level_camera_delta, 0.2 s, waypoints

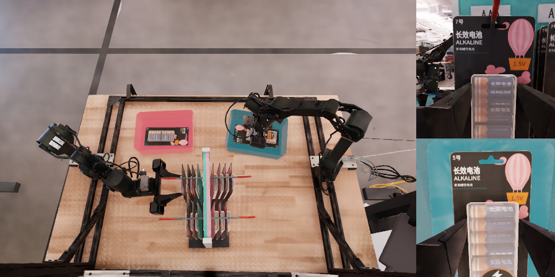R 184 988 484, -22 98 5, 16 -1 99, 56. L -104 802 210, 98 -21 2, 3 2 -100, 50. Camera 1026, -1 91 42, 100 1 0

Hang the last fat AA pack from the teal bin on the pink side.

R499493501501500501459 L500500500500500500459
